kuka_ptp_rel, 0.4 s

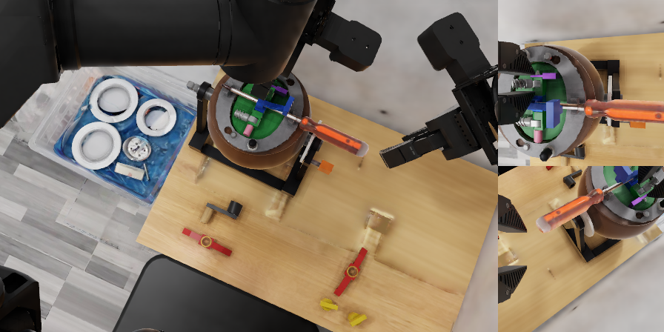R joints -146 -19 150 -89 -112 50 45, 467 -142 237, -7 24 -97, 82 -55 -19, 43. L joints 50 167 56 -85 50 55 -74, 487 95 226, -4 13 -99, -100 1 4, 21. Camera 211 -4 884, 21 9 -97, 42 -91 0

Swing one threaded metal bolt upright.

R: GRIP(43.6)
L: PTP_REL {A1 3.51, A2 -15.61, A3 6.83, A4 -6.64, A5 2.93, A6 -5.55, A7 7.39}
L: GRIP(18.2)
